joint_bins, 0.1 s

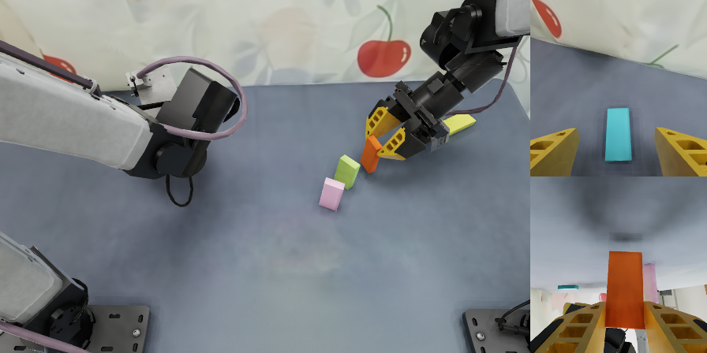R joints 13 112 72 -59 -44 78, 280 -124 71, -27 66 -70, -93 -37 1, 28. L joints -37 88 32 2 -49 -47, 319 230 70, 76 38 -53, 44 -90 -1, 62. Camera -101 58 537, 56 0 -83, 1 -100 1

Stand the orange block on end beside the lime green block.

128 127 124 132 128 125 0 128 133 124 136 128 128 168
